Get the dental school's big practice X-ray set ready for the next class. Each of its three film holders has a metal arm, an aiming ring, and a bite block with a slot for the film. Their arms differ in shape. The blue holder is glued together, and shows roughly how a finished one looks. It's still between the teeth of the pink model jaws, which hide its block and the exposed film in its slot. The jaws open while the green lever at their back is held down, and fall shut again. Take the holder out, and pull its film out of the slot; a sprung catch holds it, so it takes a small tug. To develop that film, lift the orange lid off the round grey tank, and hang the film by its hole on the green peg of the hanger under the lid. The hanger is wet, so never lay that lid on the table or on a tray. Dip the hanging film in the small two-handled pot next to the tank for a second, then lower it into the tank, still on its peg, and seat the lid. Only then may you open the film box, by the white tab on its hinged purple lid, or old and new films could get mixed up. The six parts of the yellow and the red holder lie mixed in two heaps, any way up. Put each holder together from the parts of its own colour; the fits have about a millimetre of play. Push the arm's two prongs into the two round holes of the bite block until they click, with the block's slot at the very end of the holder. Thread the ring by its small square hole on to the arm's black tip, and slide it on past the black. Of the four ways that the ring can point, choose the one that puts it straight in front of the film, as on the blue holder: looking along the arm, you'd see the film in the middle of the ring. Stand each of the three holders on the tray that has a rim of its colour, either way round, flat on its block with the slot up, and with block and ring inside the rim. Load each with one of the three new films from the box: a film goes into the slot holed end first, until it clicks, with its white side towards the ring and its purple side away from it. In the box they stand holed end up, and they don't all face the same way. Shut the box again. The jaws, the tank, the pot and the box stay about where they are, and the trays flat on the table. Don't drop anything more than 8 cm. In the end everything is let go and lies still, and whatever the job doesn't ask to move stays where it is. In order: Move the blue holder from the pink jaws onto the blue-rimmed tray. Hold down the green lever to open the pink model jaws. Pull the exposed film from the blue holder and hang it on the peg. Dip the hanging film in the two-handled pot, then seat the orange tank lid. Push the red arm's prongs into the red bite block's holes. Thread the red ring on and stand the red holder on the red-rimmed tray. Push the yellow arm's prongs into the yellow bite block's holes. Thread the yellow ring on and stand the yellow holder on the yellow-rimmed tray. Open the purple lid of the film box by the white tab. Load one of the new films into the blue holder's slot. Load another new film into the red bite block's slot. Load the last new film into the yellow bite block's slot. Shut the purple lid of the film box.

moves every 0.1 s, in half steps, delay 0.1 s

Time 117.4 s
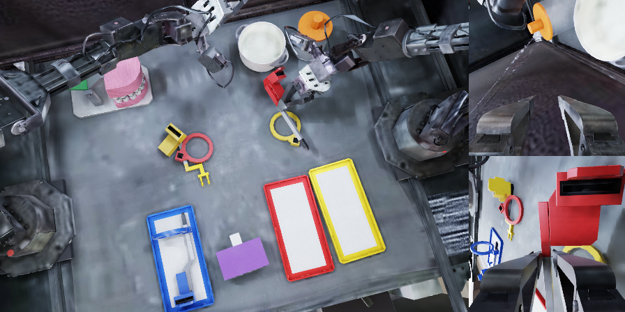C576 R524704329431566470448426456009 L504677381576536554550414488027

L490508502488478499500
L492508497489482501500
L494506496489484501500
L494506496491486500500
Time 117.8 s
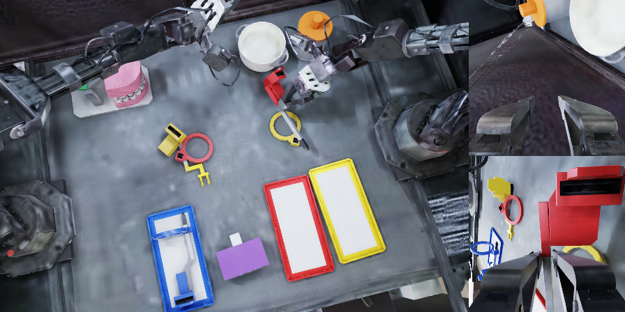C576 R524704329431566470448426456009 L501679383568540561551414500027

L496506495491486500500
L499504494493492499500
L505500491
L510496489
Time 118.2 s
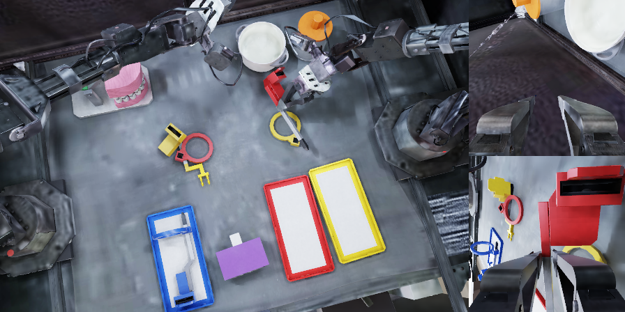C576 R524704329431566470448426456009 L499680383564543564551414507027

L508498490
L509498491
L509498491
L506500495
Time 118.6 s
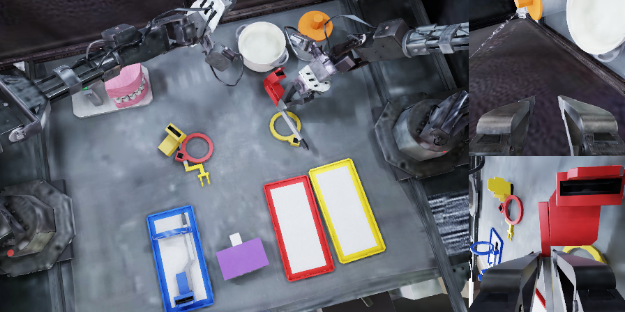C576 R524704329431566470448426456009 L500679382564543564550414507027

hold
hold
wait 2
L484508503492486502500
L469518505486472502500
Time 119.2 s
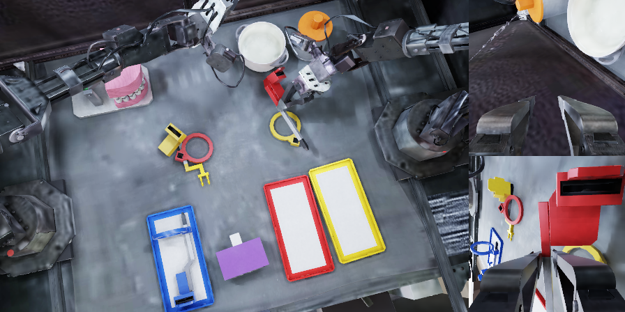C576 R524704329431566470448426456009 L499680382563544564550414509027

L461522501479462503500
L456528496479462507500
L455530488477462508500
L453532484475462507500
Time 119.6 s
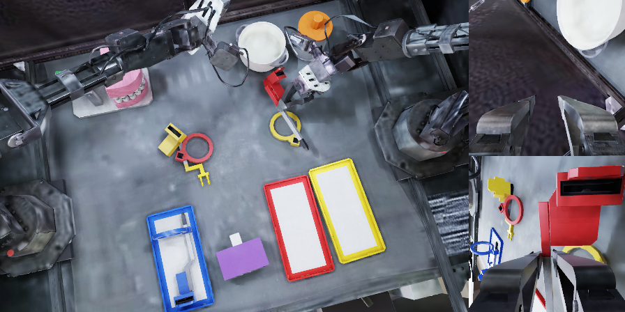C576 R524704329431566470448426456009 L492684382546554571548418531027

L451532479475462507500
L453532473472462506500
L454530466473464508500
L456530461471464509500
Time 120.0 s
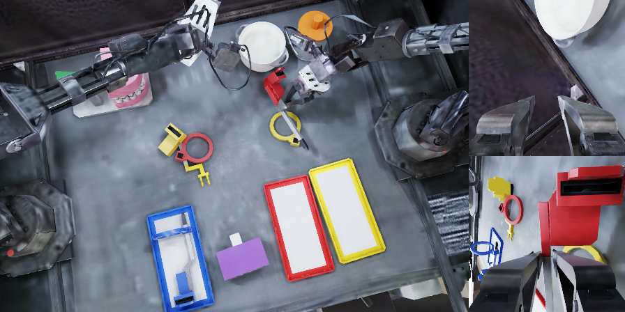C576 R524704329431566470448426456009 L483691378527567569541427555027

L459526453471466509500
L461520450471466509500
L468514444471468509500
L468512440471468509500
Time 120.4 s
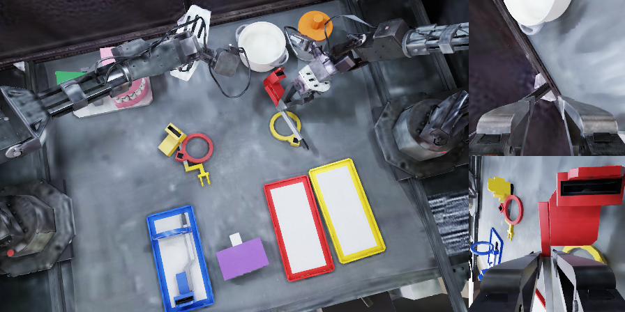C576 R524704329431566470448426456009 L475697368508581559532442575027

L474510433471470509500
L475508428469472510500
L482508422467474511500
L486504421467474511500
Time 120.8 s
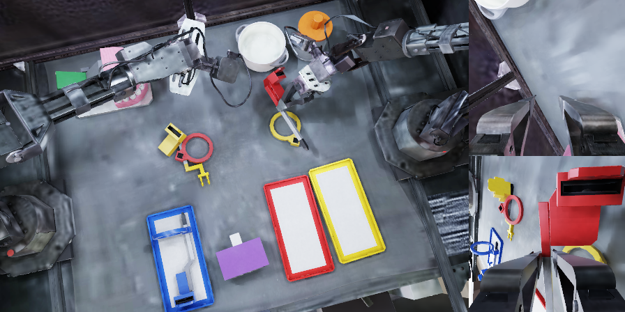C576 R524704329431566470448426456009 L469700355493591542520460590027

L493500446478484506500
L498500444477486506500
L499502435472484506500
L500500447478488506500
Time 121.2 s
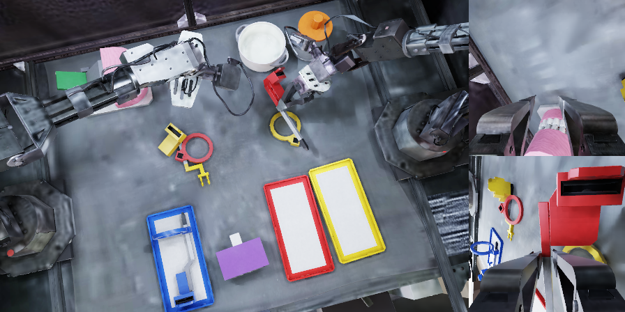C576 R524704329431566470448426456009 L467700343485596525510476597027

L508504441478490506500
L511504433474488505500
L510506449480492505500
L514512449479492503500
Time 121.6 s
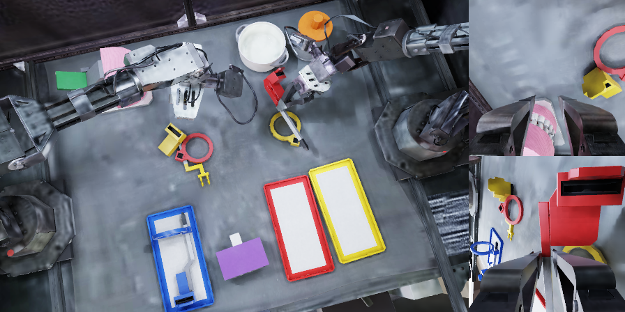C576 R524704329431566470448426456009 L468700332482598512504489599027

L520516442477490502500
L526524442476490500500
L530528446479492498500
L525526464486496498500
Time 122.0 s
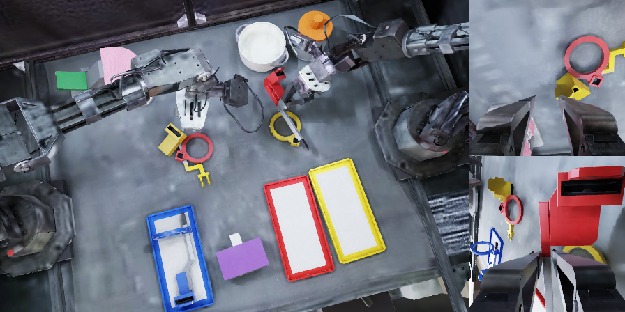C576 R524704329431566470448426456009 L471702323482598498497501600027

L520528477490496498500
L517530485493496499500
L516532488495496498500
L515528489
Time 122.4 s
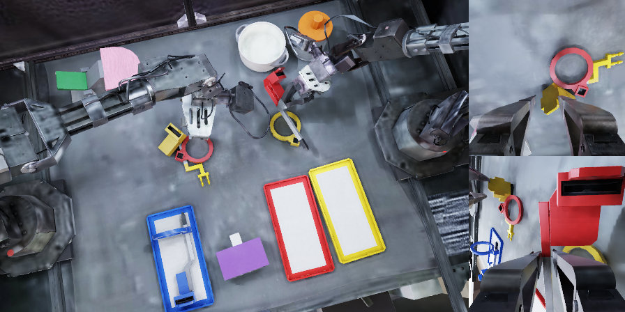C576 R524704329431566470448426456009 L474705319485599494493505600027

L512530492497498499500
L507530492
L504532494496498502500
L501534493
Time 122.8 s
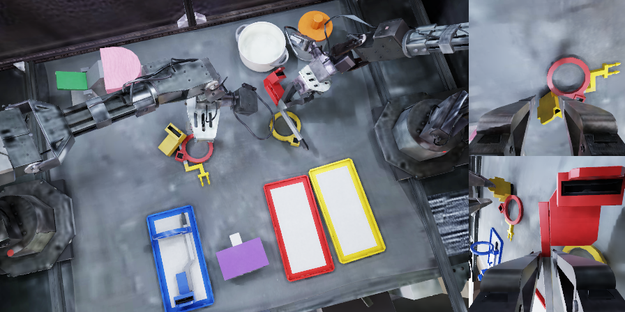C576 R524704329431566470448426456009 L476707318487599494492505600027

L498534492
L497528495
L496522495
L494518496
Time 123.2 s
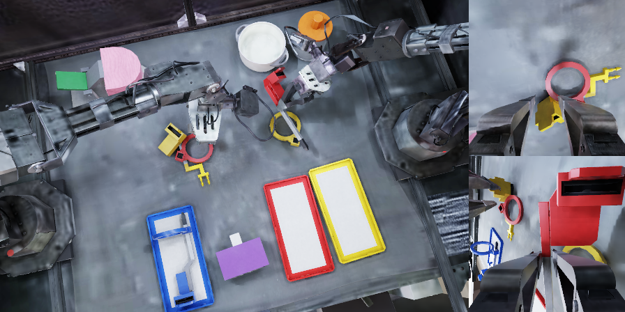C576 R524704329431566470448426456009 L477709318488599493491506599027

L494518496
L494518496
L497518497
L497516497
L497508497
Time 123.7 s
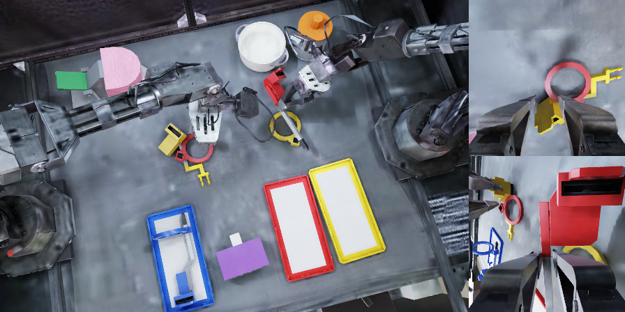C576 R524704329431566470448426456009 L476711317486599492491507599027

hold
hold
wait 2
L497516499
L497530499
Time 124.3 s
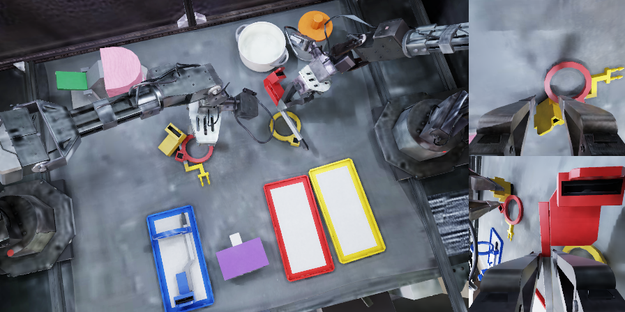C576 R524704329431566470448426456009 L476712317486599492491507599027

L495538498
L495538498
L496532500
L497528499
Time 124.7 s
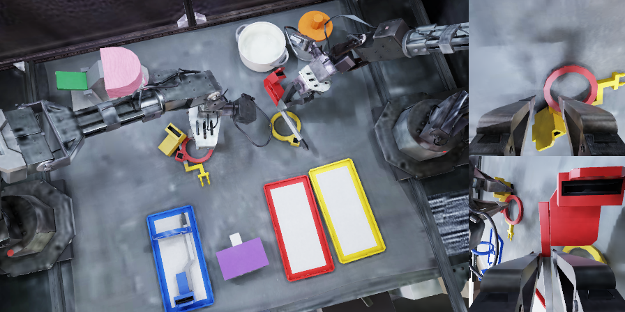C576 R524704329431566470448426456009 L475718317485599492491507599027

L497524499499498498500
L497520499
L498512501
L498506501
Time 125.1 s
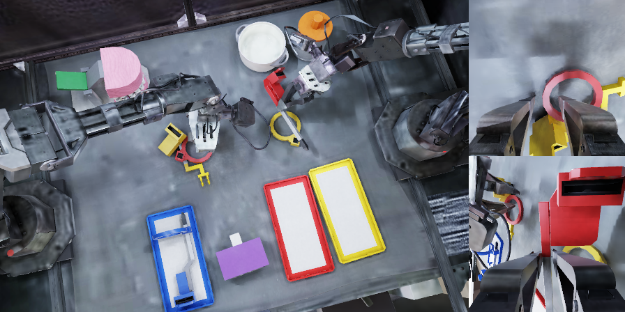C576 R524704329431566470448426456009 L475721316486599491491507599027

hold
hold
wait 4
L499498503502500499473
L499498503500500500473
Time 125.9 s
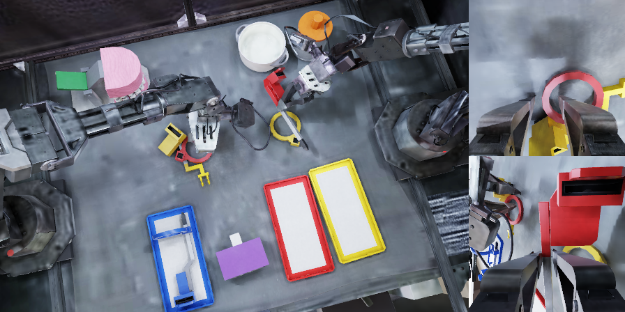C576 R524704329431566470448426456009 L475722316486599491491507599014

L501496502500500500486
L501496502500500500493
L502496504502500499493
L502496504502500499493
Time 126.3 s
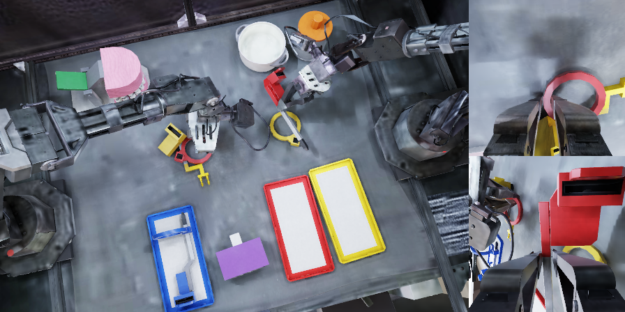C576 R524704329431566470448426456009 L474722316486599491491508599008

L502484504
L503472501
L503454501
L506438504
L509426505
L509422505
